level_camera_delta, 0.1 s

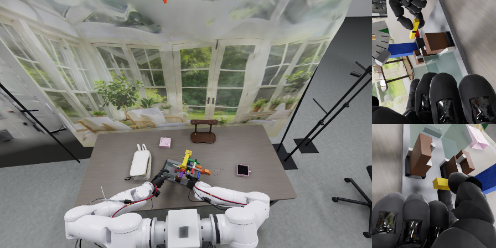R -3 1193 508, -58 2 82, -2 -100 1, 7, tips -9 -142 202, -1 -148 191, -10 -118 108, 4 -116 106, 15 -113 97. L -129 1128 465, 98 3 22, -18 70 70, 73, tips -46 115 200, -27 197 196, -8 128 111, 4 125 96, 20 119 86. Camera 1268, -1 76 65, 100 1 0

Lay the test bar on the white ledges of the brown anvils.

R491504507502504497493t500500500i500500500m500500500r500500500l500500500 L499499501500500500502t501500500i501499500m500500500
